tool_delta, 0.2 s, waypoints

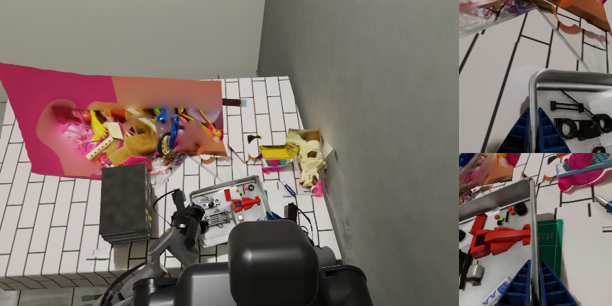R 150 1211 314, -42 55 72, 90 37 24, 10. L -155 1209 347, 1 72 70, 94 -25 25, 9. Camera 1285, 0 90 43, 100 0 0

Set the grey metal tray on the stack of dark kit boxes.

R512493497501500500490 L510500491501500499491
